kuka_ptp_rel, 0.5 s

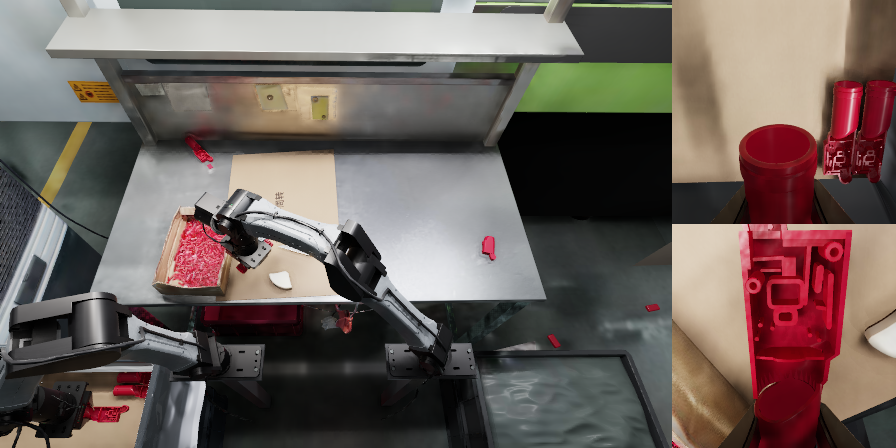R joints 62 138 130 -75 0 98, 227 191 240, 6 11 -99, -57 -81 -12, 25. L joints 110 105 56 -40 0 20, -103 532 147, -1 2 -100, 100 0 -1, 25. Camera -184 -7 1077, 53 -2 -85, -1 -100 2

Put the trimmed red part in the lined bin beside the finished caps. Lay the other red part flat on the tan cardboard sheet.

R: PTP_REL {A1 0.17, A2 3.46, A3 2.06, A4 -0.28, A5 0.10, A6 0.05}
R: GRIP(0.0)
L: PTP_REL {A1 -0.14, A2 8.00, A3 -3.62, A4 11.23, A5 -0.22, A6 -0.26}
L: GRIP(0.0)
